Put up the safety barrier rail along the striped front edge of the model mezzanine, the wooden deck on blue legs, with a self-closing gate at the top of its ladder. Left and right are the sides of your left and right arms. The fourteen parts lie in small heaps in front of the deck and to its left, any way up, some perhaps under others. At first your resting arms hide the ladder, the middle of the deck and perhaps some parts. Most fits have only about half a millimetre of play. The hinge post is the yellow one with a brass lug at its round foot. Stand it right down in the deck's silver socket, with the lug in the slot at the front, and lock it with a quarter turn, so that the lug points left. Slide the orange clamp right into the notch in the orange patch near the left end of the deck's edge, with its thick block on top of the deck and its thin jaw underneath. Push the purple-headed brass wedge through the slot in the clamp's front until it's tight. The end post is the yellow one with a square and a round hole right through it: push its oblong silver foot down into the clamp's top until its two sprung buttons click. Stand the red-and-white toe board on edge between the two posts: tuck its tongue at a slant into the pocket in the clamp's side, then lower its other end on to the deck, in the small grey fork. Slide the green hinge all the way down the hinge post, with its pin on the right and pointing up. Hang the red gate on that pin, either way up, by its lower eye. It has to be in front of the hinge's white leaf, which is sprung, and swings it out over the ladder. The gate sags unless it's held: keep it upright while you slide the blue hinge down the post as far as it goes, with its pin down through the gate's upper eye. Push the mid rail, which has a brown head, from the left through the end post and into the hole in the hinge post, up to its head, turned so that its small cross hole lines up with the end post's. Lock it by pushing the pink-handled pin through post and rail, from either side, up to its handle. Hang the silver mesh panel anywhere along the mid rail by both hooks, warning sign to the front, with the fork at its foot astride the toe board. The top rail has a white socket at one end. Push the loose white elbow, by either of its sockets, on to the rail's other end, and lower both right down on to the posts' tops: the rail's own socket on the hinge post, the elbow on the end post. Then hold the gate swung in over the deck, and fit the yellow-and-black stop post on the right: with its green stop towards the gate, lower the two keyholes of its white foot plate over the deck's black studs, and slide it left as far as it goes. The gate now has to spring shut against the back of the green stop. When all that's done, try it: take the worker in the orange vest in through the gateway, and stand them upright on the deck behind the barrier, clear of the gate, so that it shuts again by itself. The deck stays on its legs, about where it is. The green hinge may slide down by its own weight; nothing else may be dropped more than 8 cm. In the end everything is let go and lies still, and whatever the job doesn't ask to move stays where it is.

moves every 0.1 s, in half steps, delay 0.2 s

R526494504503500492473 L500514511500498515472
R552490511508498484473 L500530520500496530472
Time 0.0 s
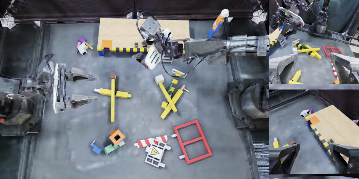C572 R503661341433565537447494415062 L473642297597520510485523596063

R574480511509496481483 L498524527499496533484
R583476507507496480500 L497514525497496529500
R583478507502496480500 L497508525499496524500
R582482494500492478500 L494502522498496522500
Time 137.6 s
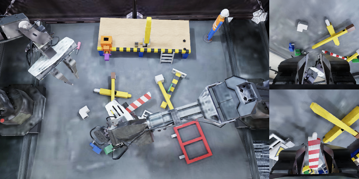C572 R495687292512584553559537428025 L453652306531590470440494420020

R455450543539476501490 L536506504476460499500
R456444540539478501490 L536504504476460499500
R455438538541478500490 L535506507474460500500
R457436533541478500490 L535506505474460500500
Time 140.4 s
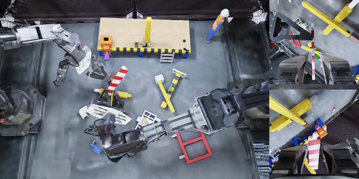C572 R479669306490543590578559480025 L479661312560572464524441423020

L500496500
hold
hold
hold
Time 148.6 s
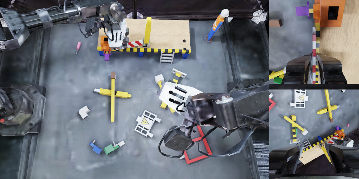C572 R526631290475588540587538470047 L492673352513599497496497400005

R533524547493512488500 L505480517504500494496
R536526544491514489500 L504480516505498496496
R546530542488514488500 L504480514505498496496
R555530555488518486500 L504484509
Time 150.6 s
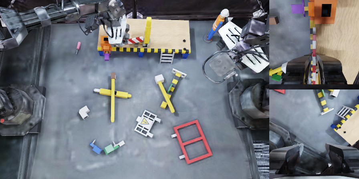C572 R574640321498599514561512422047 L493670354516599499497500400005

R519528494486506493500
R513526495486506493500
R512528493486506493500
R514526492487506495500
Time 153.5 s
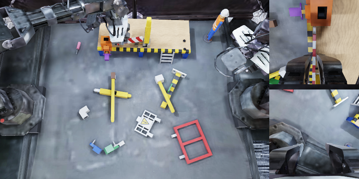C572 R585647319499600500549501413047 L492672356509600498497498400005

L503510507
L503510507
L503508507
L502508506
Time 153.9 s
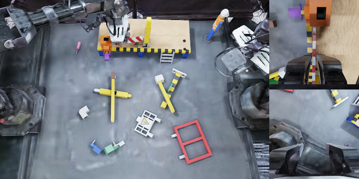C572 R585647319499600500549501413047 L492672357508600498497498400005

L502504504
hold
hold
hold
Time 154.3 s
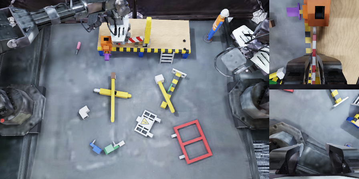C572 R585647319499600500549501413047 L492673357507600498498498400005

L496502500502500504496
L494504500503498507496
L493508499502498510496
L494508496499500509496
L492510497500502511496
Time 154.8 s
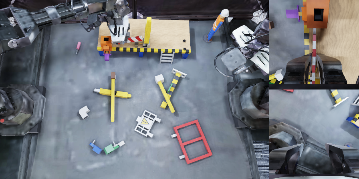C572 R585647319499600500549501413047 L491673358505600499499499400005

L492508497501502513496
L490510498501502517496
L493510499502502521496
L494510500502502521496
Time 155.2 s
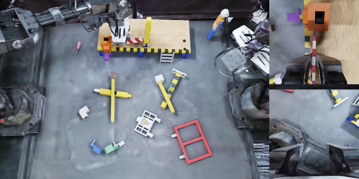C572 R585647319499600500549501413047 L490675358498600498499498400005

L494510500502502521496
L495510498502502521496
L496508500503502523496
L496510500502502521496
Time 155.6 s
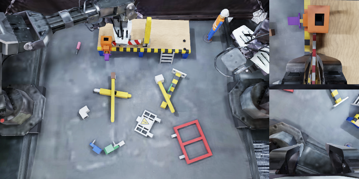C572 R585647319499600500549501413047 L489677358486599499499499400005

L496510500502502521496
L496508500501500513496
L496506500501500508496
L496504500
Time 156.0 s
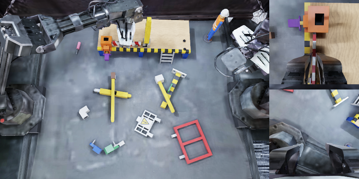C572 R585647319499600500549501413047 L489678358475597500499499400005

L496504500
L496504500
L496504500
L496504500
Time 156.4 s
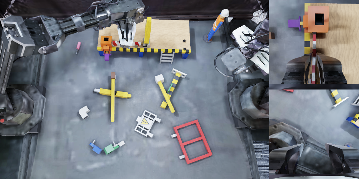C572 R585647319499600500549501413047 L489678358474597500499500400005

L496504500
L496504500
L496504500
L496504500
L497504499498500501524
L497502499498500501524
L497502499498500501517
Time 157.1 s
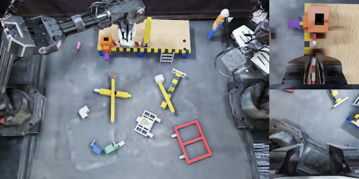C572 R585647319499600500549501413047 L489678358473596501499500400007

L502496499
L501496497
L503496497
L503496497
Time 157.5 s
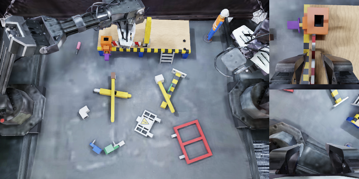C572 R585647319499600500549501413047 L488679358472596500499500400026

L504494498
L502498499
hold
L502496499
hold
hold
hold
hold
hold
L501496502
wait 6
L506480500
L513462499
L511444489498508496500
L505440476495516493500
L494448455490526491500
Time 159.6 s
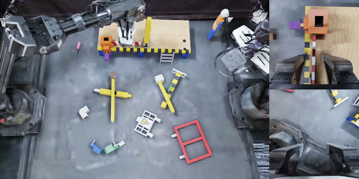C572 R585647319499600500549501413047 L488676358472596499499499400026

L483460438487534490500
L472476427485540491500
L466484423485540491500
L476492447489526494500
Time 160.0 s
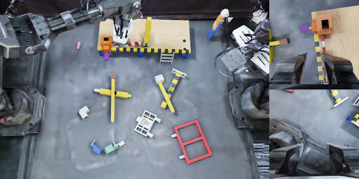C572 R585647319499600500549501413047 L486667350477597498482493402026

L479502450489526494505
L478508446488532492505
L483512438485538491500
L492516438485540489500
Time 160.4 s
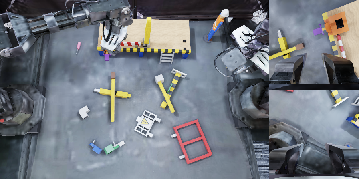C572 R585647319499600500549501413047 L482665341481598495462488408029

L498524442485540489500
L501526445486540488500
L504526446486540488500
L504526446486540488500
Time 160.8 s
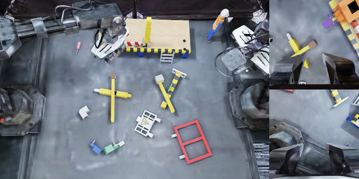C572 R585647319499600500549501413047 L480667331487599490439484422031

L503526445486540488500
L501528445486540488500
L501528445488540488500
L500528448488540488500
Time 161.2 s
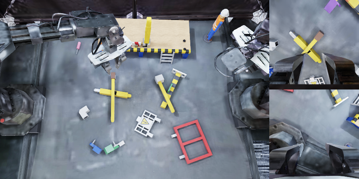C572 R585647319499600500549501413047 L481670322492599485420485442031

L499526446489538485500
L497526447489538485500
L495526446489538485500
L495526446489540485500
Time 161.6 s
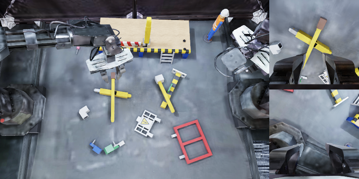C572 R585647319499600500549501413047 L481673314497598481407490465031

L494530448492536486500
L494530455493530488500
L495528461494526490500
L496528474496514495500
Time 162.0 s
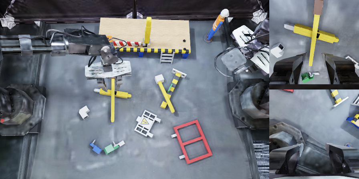C572 R585647319499600500549501413047 L480676305502597476401499489031

L497528482497506499500
L499528487
L497530488
L497532488
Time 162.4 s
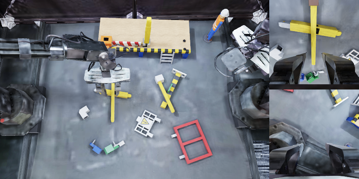C572 R585647319499600500549501413047 L480679302504596474400504497031

L495534489
L495536489
L494532492
L495528493
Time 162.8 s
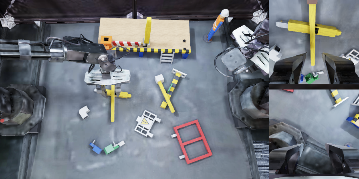C572 R585647319499600500549501413047 L480680301506596474400505497031

L495526493
L495526493
L495524493
L495524493
L496518495
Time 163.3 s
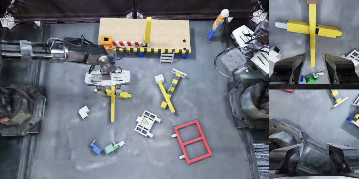C572 R585647319499600500549501413047 L480681300505596474400505497031

L497510497
L497506497
hold
hold
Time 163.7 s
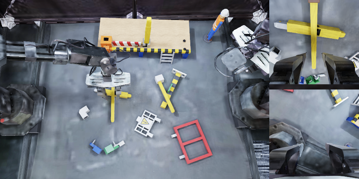C572 R585647319499600500549501413047 L480684300503596473400503498031

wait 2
L500504500
L500510500502502499500
L499516498
L500518496
L500518496
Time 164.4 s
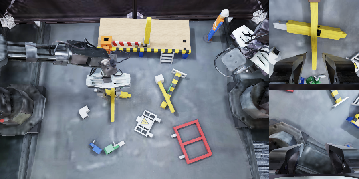C572 R585647319499600500549501413047 L480685299503596474400503498031

L500516496
L502516495
L500512496
L500514496
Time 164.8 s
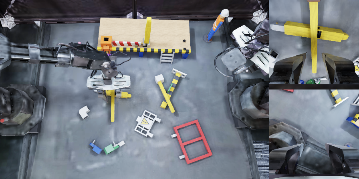C572 R585647319499600500549501413047 L480688299503596474400503499031

L500514496
L500516496
L500514496
L499508498
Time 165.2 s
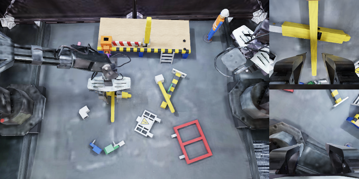C572 R585647319499600500549501413047 L480690298503596474400503499031

hold
hold
hold
hold
